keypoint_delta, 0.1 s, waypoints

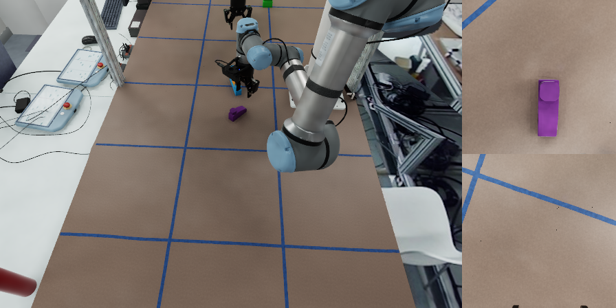R 38 820 1366, 0 100 -1, 96 0 27, 63. L 62 867 932, 0 100 0, -72 0 69, 62. Camera 993, 0 82 57, 100 -1 0

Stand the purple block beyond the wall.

R501500499503501504495501500 L480533483496501504503501499
